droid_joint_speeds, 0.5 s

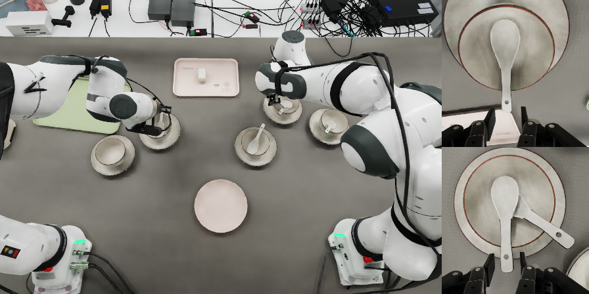R joints 52 33 -30 -109 21 135 99, 564 -254 85, 0 0 -100, -100 -6 0, 36. L joints -18 15 -10 -132 79 168 88, 510 206 118, 51 -9 -86, 20 98 1, 36. Camera -52 2 1039, 39 -4 -92, -3 -100 3

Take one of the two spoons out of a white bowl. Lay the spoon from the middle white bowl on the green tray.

[0.00, 0.00, 0.00, 0.00, 0.00, 0.00, 0.00, 0.59, -0.01, 0.11, 0.04, 0.09, 0.12, 0.04, -0.08, 0.59]
